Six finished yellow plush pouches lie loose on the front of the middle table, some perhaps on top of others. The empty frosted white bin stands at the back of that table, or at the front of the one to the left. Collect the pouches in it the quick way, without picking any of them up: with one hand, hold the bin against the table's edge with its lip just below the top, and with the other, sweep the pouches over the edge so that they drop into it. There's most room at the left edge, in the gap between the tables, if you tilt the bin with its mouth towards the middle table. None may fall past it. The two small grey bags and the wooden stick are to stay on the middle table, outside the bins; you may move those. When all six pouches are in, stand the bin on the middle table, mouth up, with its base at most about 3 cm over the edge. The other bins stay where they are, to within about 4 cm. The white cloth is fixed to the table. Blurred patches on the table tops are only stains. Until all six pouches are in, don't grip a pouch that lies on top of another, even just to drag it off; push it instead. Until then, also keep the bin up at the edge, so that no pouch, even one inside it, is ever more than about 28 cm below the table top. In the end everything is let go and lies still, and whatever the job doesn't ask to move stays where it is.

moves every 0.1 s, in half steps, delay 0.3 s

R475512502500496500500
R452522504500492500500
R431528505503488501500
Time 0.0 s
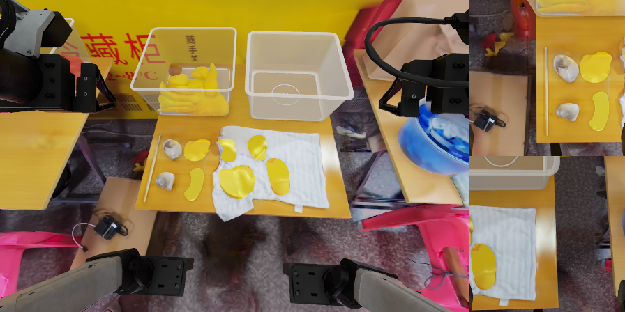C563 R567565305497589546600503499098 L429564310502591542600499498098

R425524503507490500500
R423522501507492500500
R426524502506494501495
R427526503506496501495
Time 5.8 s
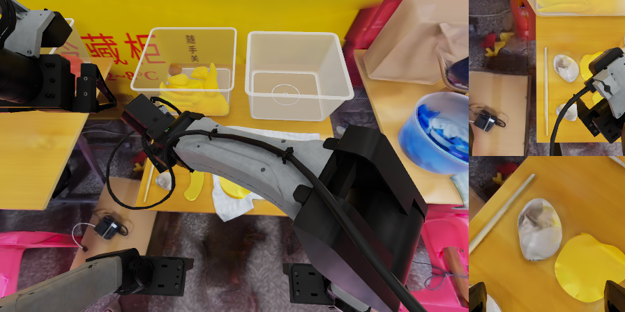C563 R454620315465585539577502564079 L429564310502591542600499498098

R480560531
R482556531
R477552535
R481550532
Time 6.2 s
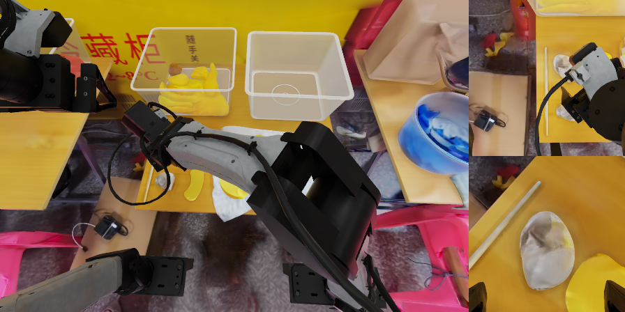C563 R448629319465585539577502564079 L429564310502591542600499498098

R489550529
R500530522497502499460
R504512517497502499460
R509504510497502499467
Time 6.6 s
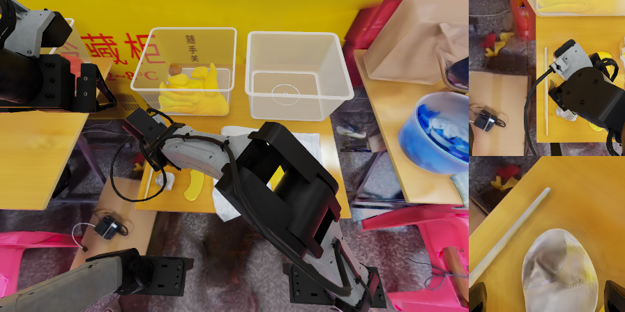C563 R443638323465585540576501565079 L429564310502591542600499498098

R510506508497502499481
R513506505497502499482
R513506505497502499482
R512506504
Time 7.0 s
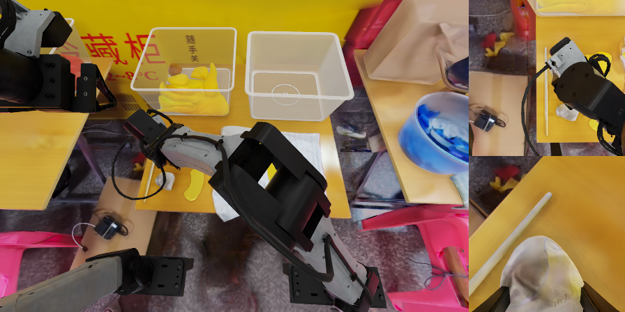C563 R441640324465585540576501565044 L429565310502591542600499498098

R507506500
R504506495
R503506493
R509482489
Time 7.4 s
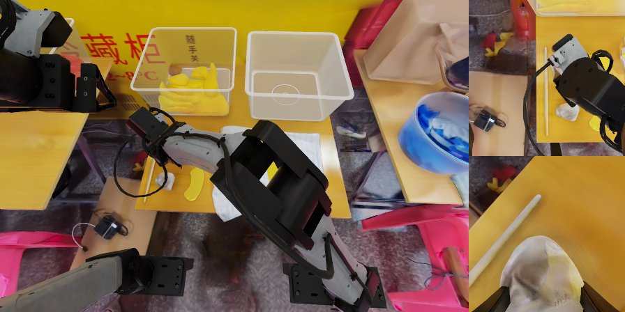C563 R442640326465585540577502564044 L429565310502591542600499498098

R517458486
R534434482499502498490
R547412480501504502490
R538404489504506507490
R549408494506508508490 L500512500500500500496
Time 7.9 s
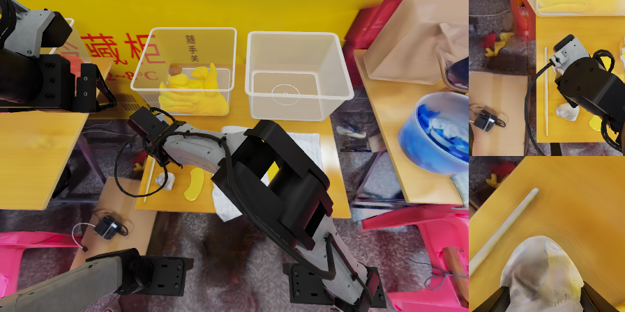C563 R445640324467586538577501564044 L429565310502591542600499498098

R565424492504510507490 L500522500497500499500
R570444489503512505490 L499524498
R575452490503514505490 L501526497501500502492
R578456491504514507490 L501530497501500502492
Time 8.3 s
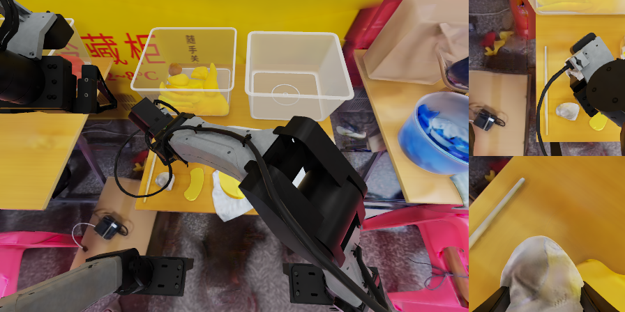C563 R452630322468587538578501563044 L429566310502591541600499498096

R585458493506516506490 L500534493499500503500
R588458494506518506490 L498536494499500503492
R588460494506518506490 L498538494498500501492
R586462495507518507490 L498538494
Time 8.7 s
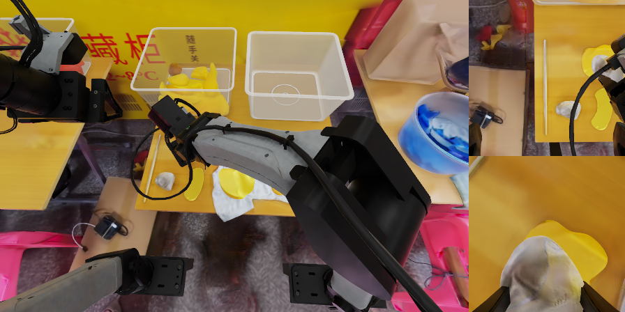C563 R465627319471587539581501559044 L429573310502592538600498498088

R588466498507518507490 L499536496499500503493
R590468497506518506490 L499536496499500503493
R589472496506516506490 L498536497499500503500
R587474497506516506490 L499538496498500504492
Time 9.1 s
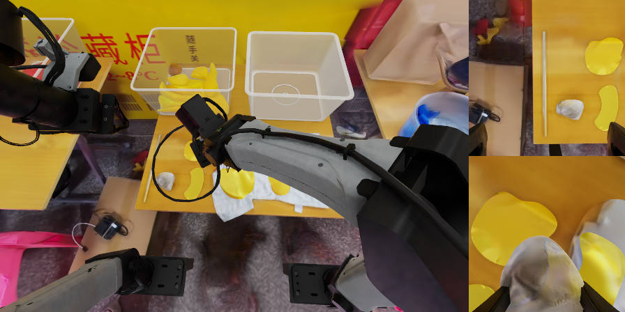C563 R479625318473587541585501552044 L429581309503593536600498498078

R584478496505514504490 L499538496498500504492
R583480497505512504490 L499538496
R583484497505510504490 L499538496499502503493
R584486499505510504490 L501538494499502503493
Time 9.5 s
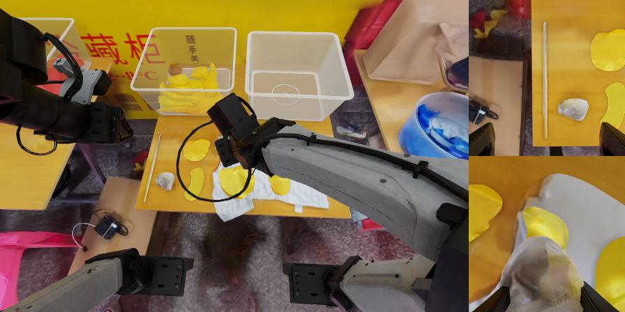C563 R493623318477587544590501544044 L429588309503594533600498498070

R582488500505510504490 L501536497499502503500
R580492501507510503490 L501538497499502503492
R580494501506508501490 L501538497498502504492
R580496501504508502490 L502540496
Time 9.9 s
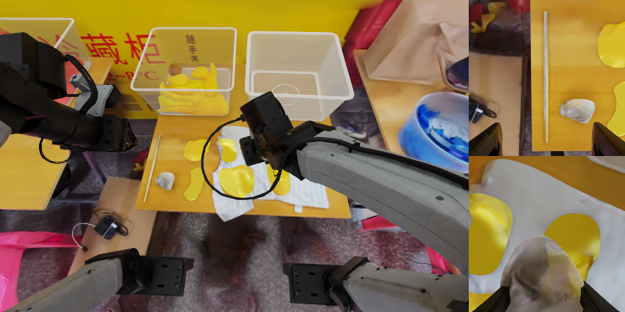C563 R510623318481587546594502535044 L429597308502595530600498498060

R579496502504508502490 L501540497497502502493
R579498502506508501490 L501542497497502502493
R578498505506506501490 L502544499497502502500
R578500505506506501490 L501548497494502502492
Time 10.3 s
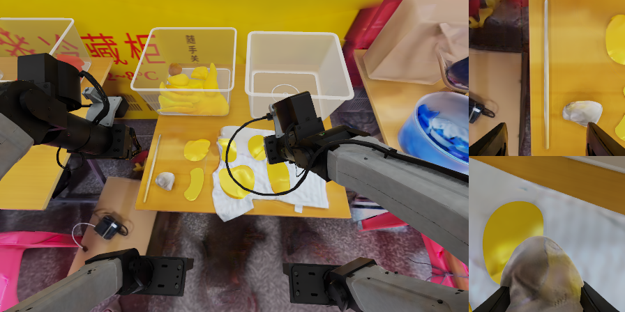C563 R525624319485587548596502527044 L429604307502596528600499498051

R571500505506506501490 L501548497492502503492
R559498501 L502542499494502502500
R546496500504502502490 L502534499
R526494499 L502520499
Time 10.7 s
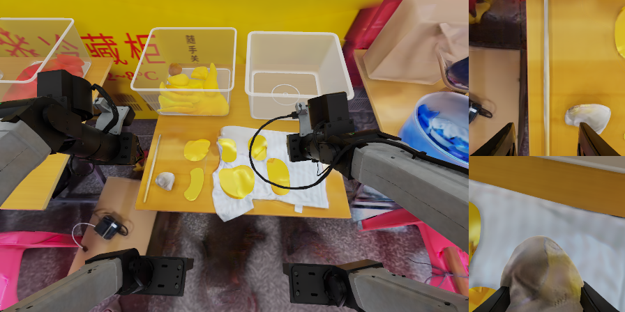C563 R540626321489586549598502519044 L429611307502596527600499498040

R519496499 L502524499497502502493
R519496499506498501490 L501528502497502502493
R522498500503500501490 L502532499
R518500498 L502528499
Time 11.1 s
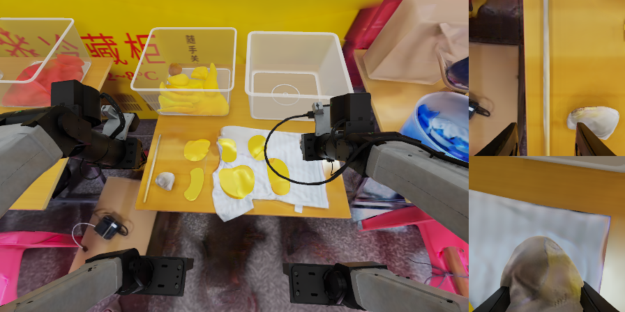C563 R548627321490586550599502515044 L429616306502597525600499498037

R515500497503500501490 L502522499497502502500
R511500498 L500518500
R511502498 L500520500
R512504497501500502490 L500520500
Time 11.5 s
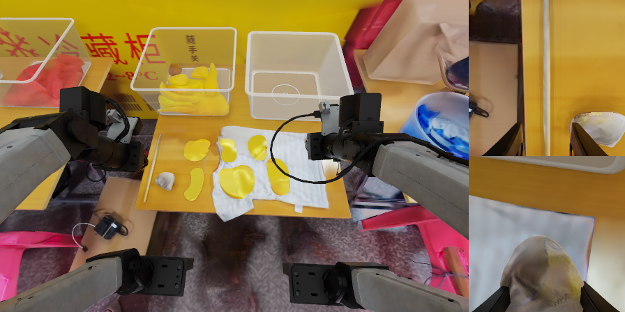C563 R552626322491586551599502514044 L429620306501597524600499498032

R511504498 L502520499497502502500
R505506497 L500514500
R499506496 L501508502
R498504497 L501506502
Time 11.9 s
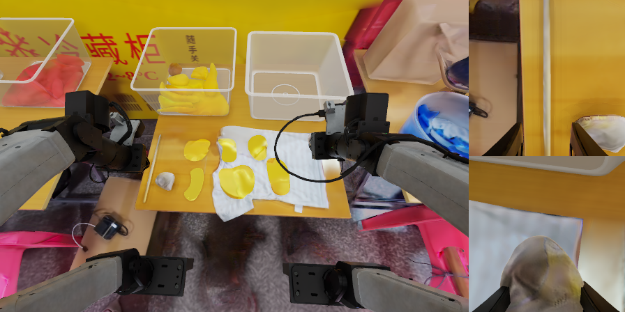C563 R554626322491585552599502513044 L429622306501597523600499498032

R498504497 L501504502
R498504497 L501504502
R499504496 L501504502
R499504496 L501504502
hold
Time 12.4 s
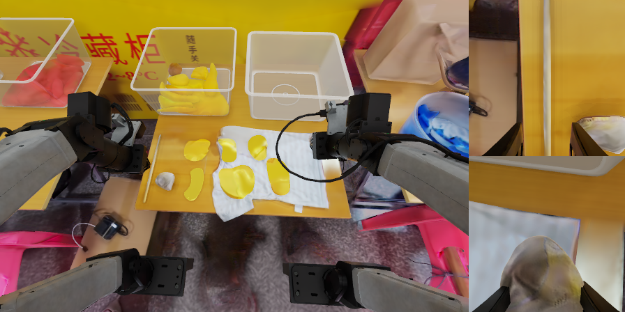C563 R555626323491585552599502514044 L429623306501598522600499498032

hold
hold
hold
R499512503 L501516502500500500495
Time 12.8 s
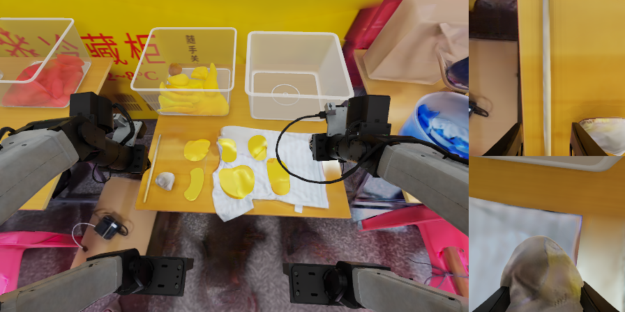C563 R555627322490585551599503514044 L429624306501598522600500497032

R497526507 L502532506500500500495
R497542507 L503548505497500499494
R497548502 L503550505
R496544501 L502544503
R497530499 L501530502
R499524498 L501522502
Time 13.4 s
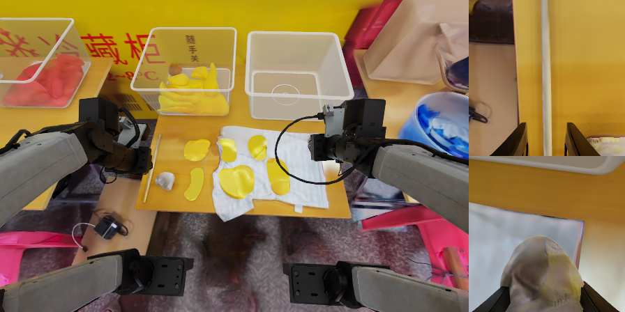C563 R555631324491584553599502514044 L429629308500597523600500496025

R499520498 L502520503
R499522498 L501520502
R498520497 L500518500
R498516497497502499519 L501516502
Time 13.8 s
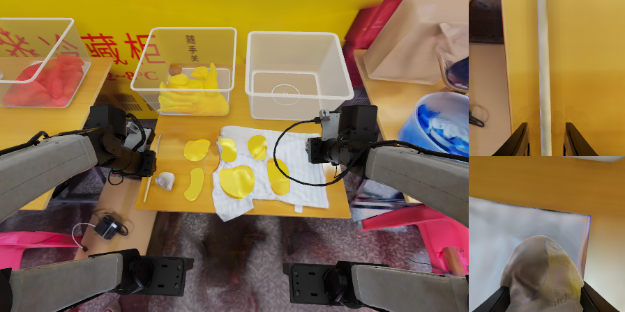C563 R555635324491585553599502514044 L429635309501598522600500496025

R499510498497502499519 L501514504
R499508498497502499514 L501518502
R499506498497502499514 L502518496496498498475
R499504498497502499514 L502518492494496499475
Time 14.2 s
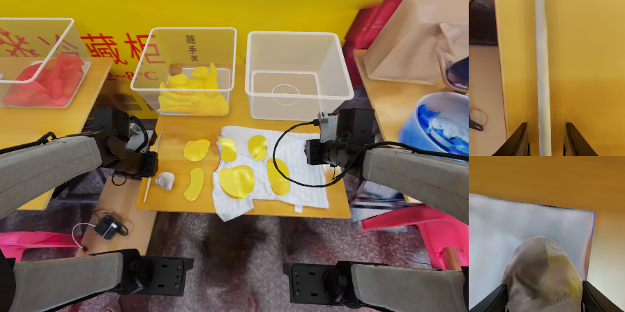C563 R555637324490585552599502514054 L429637309500597523600501496025

R499504498497502499507 L502516484492496498493
L502516484492496498495
L502516484492496498495
L502516484492496498495
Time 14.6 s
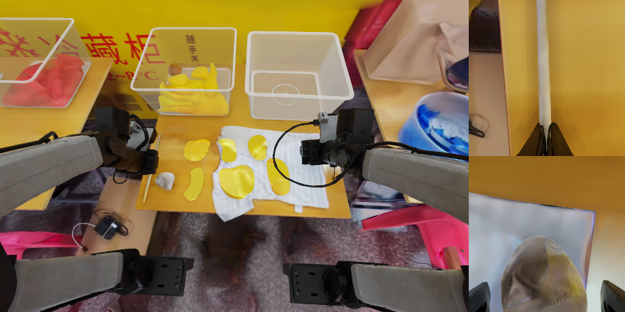C563 R555638324490585552599503514075 L429637311500597525600501495005

L503516483492496498495
L502516484492496498495
L502516484492496498495
L502516484492496498495
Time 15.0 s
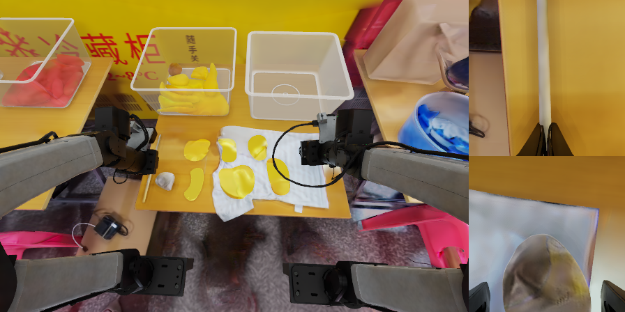C563 R554638324490585552599503514075 L429637311500597525600501495005

R499498503 L502516484492496498495
R499498503 L502516484492496498495
R501498502 L502516484492496498495
R502498503 L502516484492496498495
R499498503 L502516484492496498495
R501498502 L502516484492496498495
R501498502 L502516484492496498495
L502516484492496498495
L502516484492496498495
R501480494 L504502488493498497495
R503462486 L505486489493500497495
R511438473 L509470499497508499495
R521416474507500500500 L515454512503516501495
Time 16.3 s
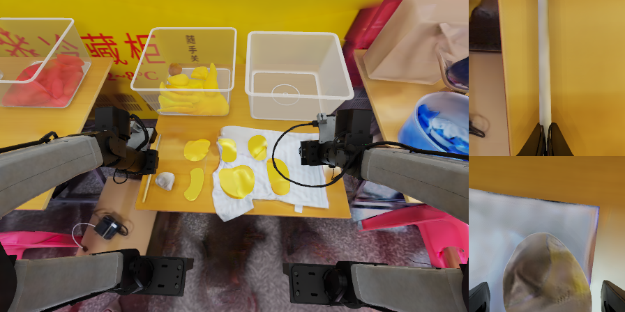C563 R554638323491586551599503513075 L429637311500597525600502495005

R536418471509498499500 L522452529509528503495
R552428470508498497500 L526452545516536506495
R537452483507494500500 L519458543516528506495
R538464481507492500500 L520464540516530506495
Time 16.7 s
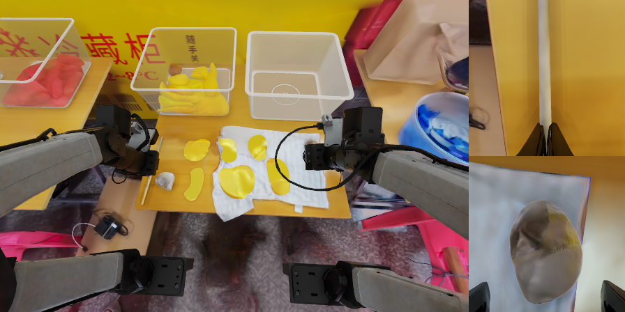C563 R556632316491589546599504512075 L431636310501598521600501491005

R546470471503490501500 L520468544517532508495
R549472469502490499500 L521468549517532508495
R551470473504488499500 L522468548517534508495
R555470470504488499500 L524472546514534507495
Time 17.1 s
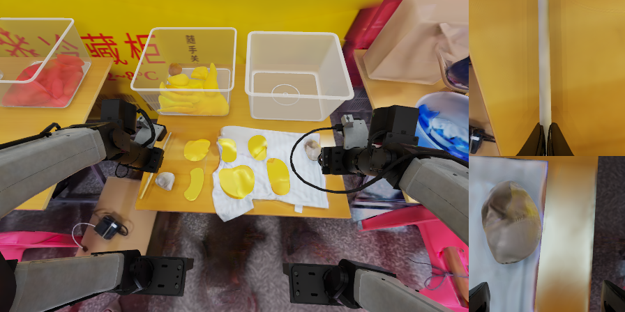C563 R564628309493590543600503509075 L434633313501597524597505475005

R553472471504488499500 L523476545514532507495
R553472471505486497500 L524476546514534507495
R556472469505484497500 L524476546514536507495
R553476471505486497500 L523476545514534507495
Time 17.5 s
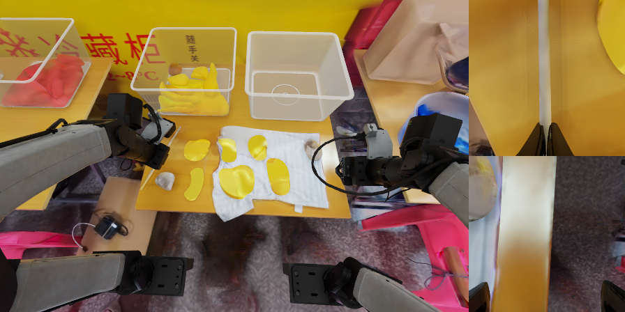C563 R574627301492592537600505508075 L438631318502596530591511459005

R546478479505484497500 L528474549516540506495
R540484480503486498500 L536474553517546508495
R530486487503488498500 L541474557517550508495
R521488495506488498500 L545474556517554508495
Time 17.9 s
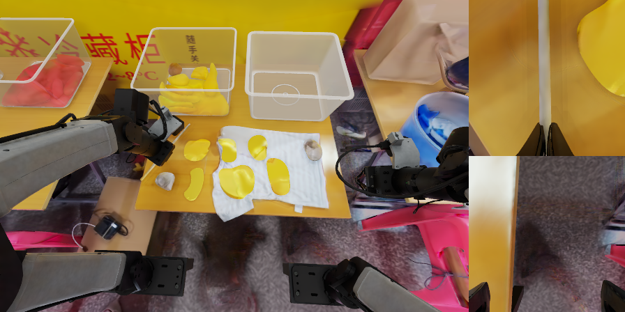C563 R584625294492594534600505509075 L442631323503594533582517445005

R509488503507490500500 L544472555517554508495
R503490505506492501500 L547472555517556508495
R500490507506494501500 L545476556519556507495
R501490509507496500500 L545480556519556507495
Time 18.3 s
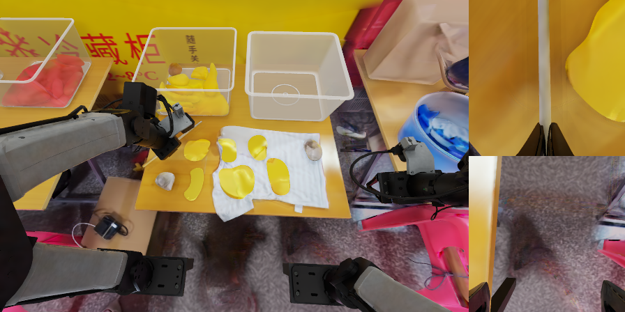C563 R589624290492594532599504512075 L447630330506592538565525428005

R501490509508496502500 L542490556517556508495
R500490507508496502500 L542498559517556508495
R500492507506498501500 L540508560517556508495
R499494506 L540514560516556506495
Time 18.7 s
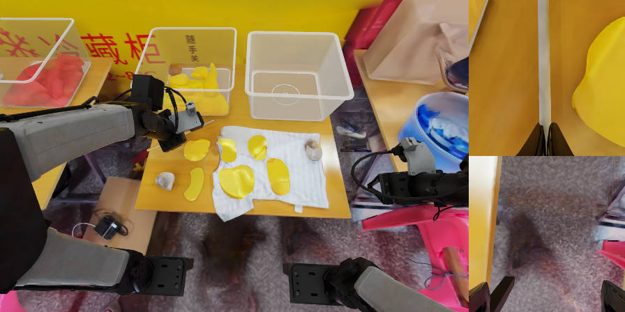C563 R589624290492594532599504513075 L453629337512590542542534416005

R501494504 L535516551514544503495
R501496502 L532512544512532499495
L525500529508520497514
L519492521507512496514
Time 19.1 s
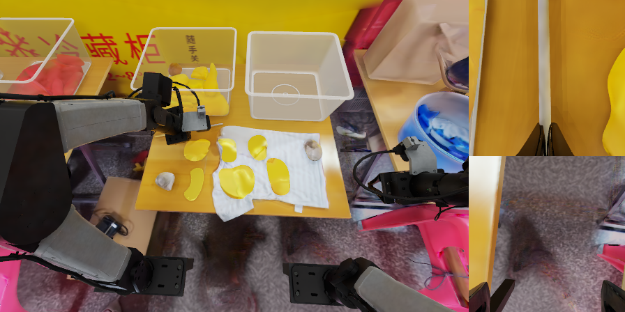C563 R589623291491594534599505515075 L458634344517589543517541410005

L516492513503508493511
L514498507498506494500
L514498507498504494500
L513498505498504494500
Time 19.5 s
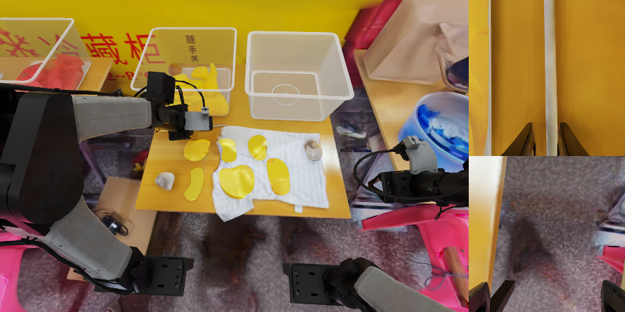C563 R589623291491593534599505515075 L460635348520587546507545411018

L511498502498502494500
L507498500
L498476489499498496500
L490454478499494496500
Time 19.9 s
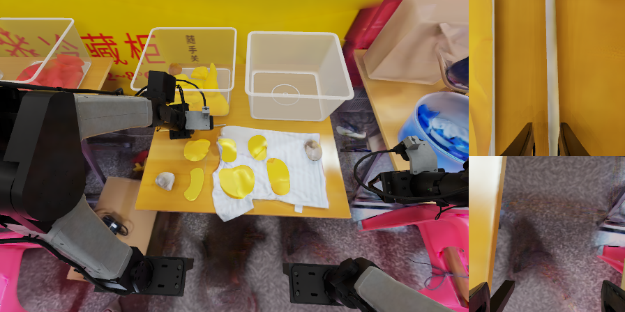C563 R589623291491593534599505515075 L461635349521586545507545411018

L490428468500486493500
L491402470505480489500
L492414481508480490500
L508426483503472486500
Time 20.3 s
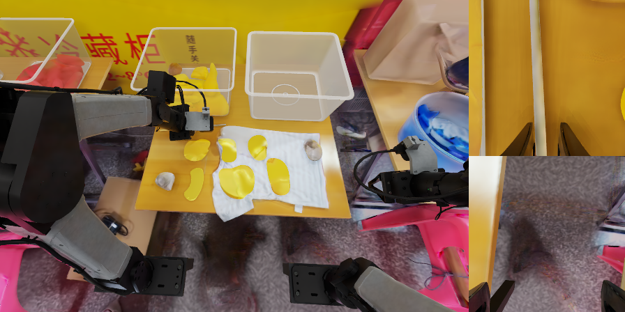C563 R589623291491593534599505515075 L461634346523588541507541409018

L522438478498464482500
L537428480498456479505
L540416488503448479505
L536414493502444477500
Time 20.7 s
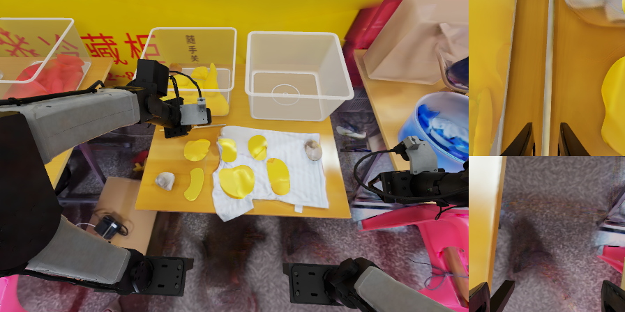C563 R589623291491593534599505515075 L462624342524587542516540410018

L533414499502440477500
L532412505503438476500
L534412508503438476500
L533416514503438476506
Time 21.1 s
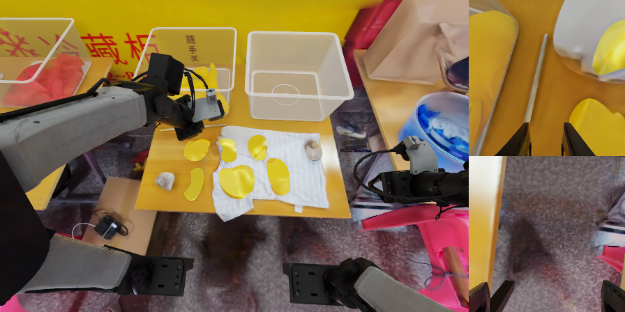C563 R589623291491593535599504515075 L471617338525587542536532412023

L532420519503438476506
L531426528503438476506
L530436533503438476500
L531452542500438478505
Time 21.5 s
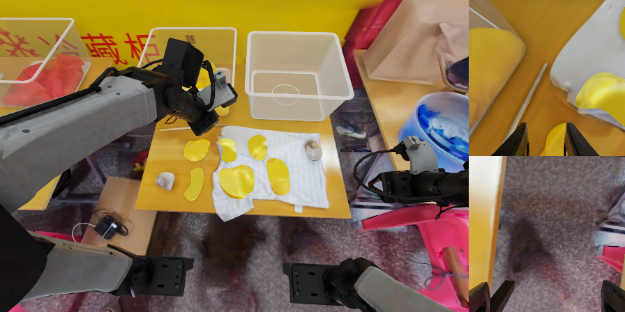C563 R589623291491593535599504515075 L479608337523587544558524422027

L529466546495438479500
L531470556497438478505
L530470562499438477500
L530472569499438477505
